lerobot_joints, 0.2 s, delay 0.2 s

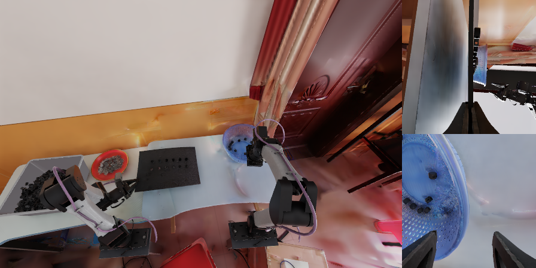R joints -7 85 62 -51 0 90, 311 -327 202, 28 -3 -96, -95 11 -28, 50. L joints 37 112 20 18 84 -17, 259 279 117, 63 -77 -11, 7 -8 99, 2. Camera -91 -40 944, 62 -4 -79, -6 -100 0
{"right_j1.pos": -6.8, "right_j2.pos": 84.6, "right_j3.pos": 62.1, "right_j4.pos": -51.3, "right_j5.pos": -0.1, "right_j6.pos": 89.8, "right_grip.pos": 55, "left_j1.pos": 37.1, "left_j2.pos": 112.4, "left_j3.pos": 20.5, "left_j4.pos": 18.2, "left_j5.pos": 83.8, "left_j6.pos": -16.5, "left_grip.pos": 3}

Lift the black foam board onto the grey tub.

{"right_j1.pos": -6.8, "right_j2.pos": 84.6, "right_j3.pos": 62.1, "right_j4.pos": -51.3, "right_j5.pos": -0.1, "right_j6.pos": 89.8, "right_grip.pos": 56, "left_j1.pos": 37.5, "left_j2.pos": 112.4, "left_j3.pos": 20.9, "left_j4.pos": 17.9, "left_j5.pos": 85.0, "left_j6.pos": -16.5, "left_grip.pos": 0}
